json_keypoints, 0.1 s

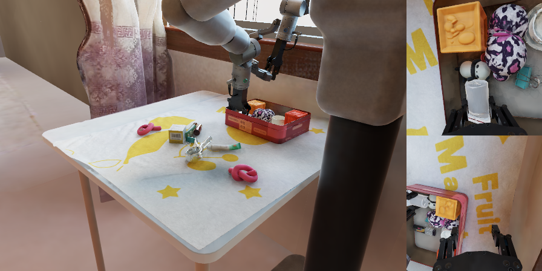R 468 -310 142, 10 26 -96, 20 -95 -23, 56. L 443 -110 32, 28 -26 -92, -96 -2 -28, 32. Camera -225 623 384, 70 -60 -40, -65 -76 0
{"right": {"points": [455.6, -341.4, 257.6, 460.3, -274.2, 151.2, 475.3, -346.5, 133.4]}, "left": {"points": [409.1, -79.4, 142.5, 417.6, -111.0, 24.1, 467.8, -109.9, 39.0]}}

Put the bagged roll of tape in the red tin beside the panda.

{"right": {"points": [455.4, -341.2, 257.4, 460.0, -273.8, 151.2, 475.1, -346.6, 133.2]}, "left": {"points": [408.2, -79.1, 139.7, 411.7, -110.8, 19.8, 471.9, -109.7, 37.7]}}
